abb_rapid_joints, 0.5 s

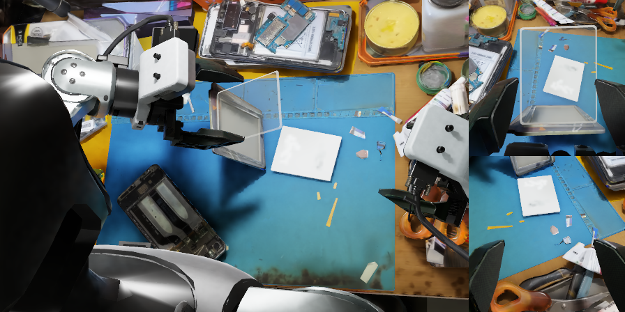R joints 5 -58 -5 -8 27 -2 67, 198 -180 73, 26 78 -58, 95 -32 -1, 69. L joints -36 33 -19 -31 -9 58 -62, 236 -3 105, 9 -83 -56, -99 -13 3, 64. Camera 5 -201 729, 26 28 -92, 13 -96 -26
T_ROB_R: MoveAbsJ [5.2,-58.0,-4.6,-7.5,26.6,-2.1,67.1], vmax, fine, tool0;
T_ROB_R: g_MoveTo 69.4;
T_ROB_L: MoveAbsJ [-36.2,33.4,-19.5,-31.3,-9.1,58.3,-62.0], vmax, fine, tool0;
T_ROB_L: g_MoveTo 63.7;

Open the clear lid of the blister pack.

T_ROB_R: MoveAbsJ [1.8,-60.6,-0.7,-14.7,24.0,6.9,62.8], vmax, fine, tool0;
T_ROB_R: g_MoveTo 69.3;
T_ROB_L: MoveAbsJ [-28.0,37.7,-14.4,-31.1,-9.7,51.1,-63.8], vmax, fine, tool0;
T_ROB_L: g_MoveTo 51.8;
